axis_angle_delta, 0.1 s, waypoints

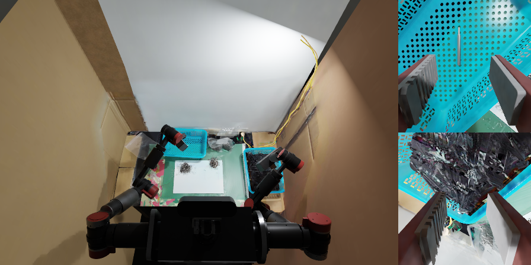R 410 -322 177, 29 2 -96, -58 80 -15, 30. L 554 145 122, 23 -18 -96, -77 -64 -7, 39. Camera -96 9 1381, 50 2 -87, 1 -100 -2

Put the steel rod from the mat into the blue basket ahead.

done
